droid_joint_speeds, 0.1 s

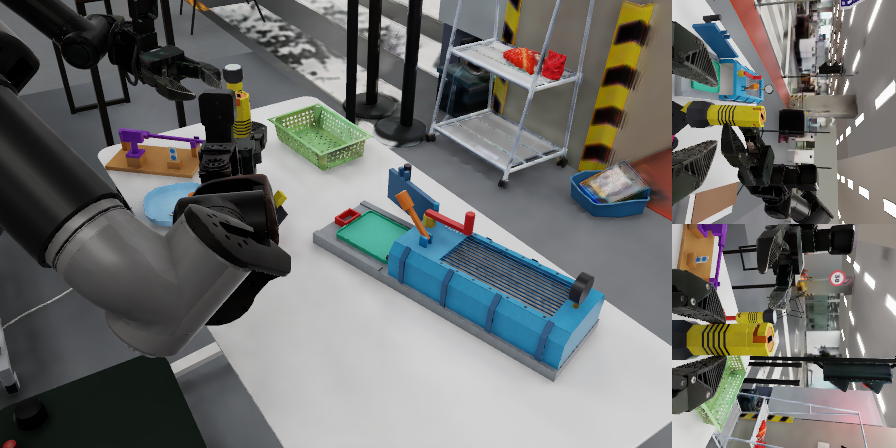R joints -45 -51 84 -116 -46 -11 -9, 407 75 221, 50 86 -10, 87 -50 1, 33. L joints -65 81 -105 -102 68 -39 -42, 386 178 250, 28 -95 -9, -96 -29 2, 58. Camera 63 -853 722, 40 70 -59, 87 -50 0

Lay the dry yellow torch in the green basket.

[0.00, 0.00, 0.00, 0.00, 0.00, 0.00, 0.00, 1.00, 0.04, -0.31, 0.02, 0.05, -0.03, -0.07, 0.19, 0.38]
